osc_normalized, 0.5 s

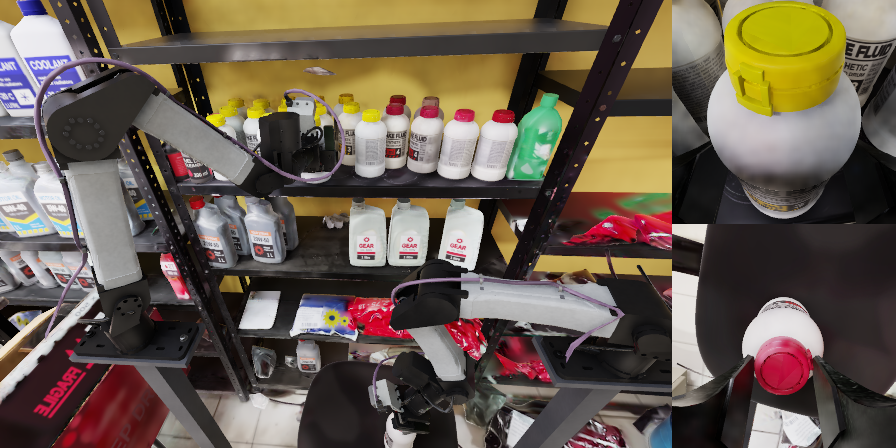R 46 -105 -495, -9 53 -84, 98 17 0, 47. L 416 120 65, 98 -17 -6, -17 -99 1, 85. Camera -293 4 375, 80 8 -59, 7 -100 -4

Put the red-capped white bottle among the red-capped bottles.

[-0.004, 0.030, 0.056, -0.001, 0.014, 0.000, 0.92, -0.087, 0.014, 0.002, 0.001, -0.002, 0.003, -0.94]
